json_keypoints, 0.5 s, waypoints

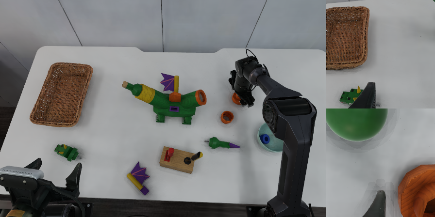R 466 -299 23, 5 -16 -98, -95 -30 0, 78. L 115 281 288, 86 -9 -51, -11 -99 -1, 99. Camera -3 -1 855, 44 3 -90, 1 -100 -3
{"right": {"points": [459.9, -279.0, 141.0, 513.2, -284.1, 22.9, 419.4, -313.5, 22.7]}, "left": {"points": [12.3, 291.9, 349.4, 108.4, 221.9, 287.6, 121.8, 340.3, 289.2]}}

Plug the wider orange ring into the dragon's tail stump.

{"right": {"points": [458.9, -280.5, 136.9, 509.4, -286.7, 18.4, 419.3, -315.0, 19.2]}, "left": {"points": [12.3, 291.9, 349.4, 108.4, 221.8, 287.7, 121.8, 340.2, 289.2]}}
